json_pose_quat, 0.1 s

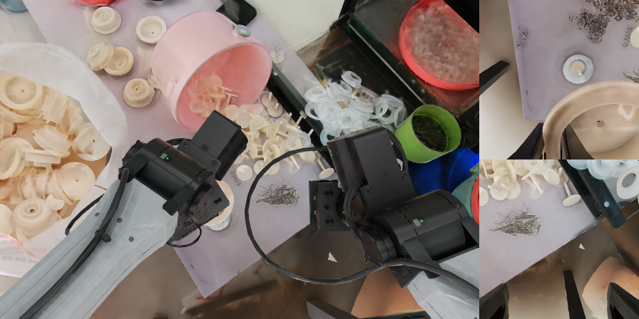R 235 -190 209, 30 -4 -95, -8 -100 2, 69. L 240 45 185, 2 6 -100, 46 -89 -4, 14. Camera 154 -26 775, 27 -2 -96, -10 -99 0
{"right": {"position": [0.235, -0.190, 0.209], "rotation": [0.015, 0.988, -0.036, 0.153], "gripper": 0.069}, "left": {"position": [0.240, 0.045, 0.185], "rotation": [0.027, -0.971, -0.237, -0.018], "gripper": 0.014}}

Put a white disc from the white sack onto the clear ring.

{"right": {"gripper": 0.070}, "left": {"position": [0.228, 0.043, 0.167], "rotation": [0.034, -0.970, -0.240, -0.006], "gripper": 0.000}}
